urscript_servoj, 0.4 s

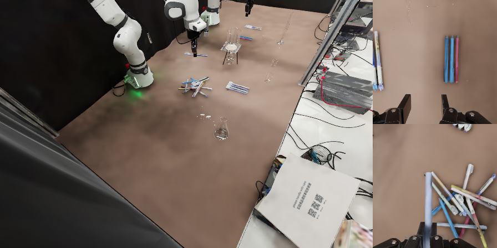R joints 25 -23 11 -157 6 138 2, 316 -299 211, 4 2 -100, 49 -87 0, 10. L joints -3 -20 -9 -158 -3 138 -10, 370 458 181, 0 0 -100, 2 -100 0, 43. Camera 886 -1148 840, -38 45 -81, 82 56 -8
servoj([0.4380, -0.4077, 0.1987, -2.7369, 0.0976, 2.4051, 0.0268]) # right
rq_move(227) # right
servoj([-0.0599, -0.3501, -0.1542, -2.7595, -0.0608, 2.4153, -0.1689]) # left
rq_move(130) # left

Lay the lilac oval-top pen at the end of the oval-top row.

servoj([0.2993, 0.0570, 0.1804, -2.4323, -0.0913, 2.5918, 0.2079]) # right
rq_move(255) # right
rq_move(129) # left
